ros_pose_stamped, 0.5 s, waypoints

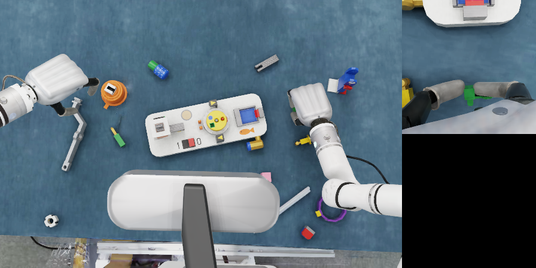R 433 -198 38, 2 27 -96, 98 16 7, 10, tips 0 98 118, -16 108 148, -14 79 81, -30 80 71, -46 83 61. L 407 304 223, -27 -30 -91, 75 -66 -1, 41, tips 1 86 129, 20 124 149, 18 80 82, 34 81 71, 54 79 71. Camera 199 41 1120, 15 0 -99, 1 -100 0
right_pose: {position: {x: 0.4329, y: -0.1975, z: 0.0379}, orientation: {x: -0.638, y: -0.758, z: -0.111, w: 0.080}}
right_gripper: {position: 0.0100}
right_thumb: {thumb_x: 0.0000, thumb_y: 0.0975, thumb_z: 0.1178}
right_index: {index_x: -0.0163, index_y: 0.1084, index_z: 0.1476}
right_middle: {middle_x: -0.0139, middle_y: 0.0792, middle_z: 0.0808}
right_ring: {ring_x: -0.0303, ring_y: 0.0797, ring_z: 0.0706}
right_little: {little_x: -0.0459, little_y: 0.0831, little_z: 0.0611}
left_pose: {position: {x: 0.4073, y: 0.3038, z: 0.2228}, orientation: {x: 0.892, y: 0.402, z: -0.190, w: 0.081}}
left_gripper: {position: 0.0410}
left_thumb: {thumb_x: 0.0013, thumb_y: 0.0862, thumb_z: 0.1295}
left_index: {index_x: 0.0201, index_y: 0.1236, index_z: 0.1485}
left_middle: {middle_x: 0.0180, middle_y: 0.0796, middle_z: 0.0815}
left_ring: {ring_x: 0.0335, ring_y: 0.0808, ring_z: 0.0706}
left_little: {little_x: 0.0543, little_y: 0.0790, little_z: 0.0708}

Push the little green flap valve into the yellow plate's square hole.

right_pose: {position: {x: 0.3914, y: -0.0873, z: 0.1427}, orientation: {x: -0.511, y: -0.777, z: -0.263, w: 0.259}}
right_gripper: {position: 0.0000}
right_thumb: {thumb_x: 0.0000, thumb_y: 0.0975, thumb_z: 0.1179}
right_index: {index_x: -0.0163, index_y: 0.1083, index_z: 0.1476}
left_pose: {position: {x: 0.3878, y: 0.2463, z: 0.2268}, orientation: {x: 0.752, y: 0.504, z: -0.403, w: 0.138}}
left_gripper: {position: 0.0402}
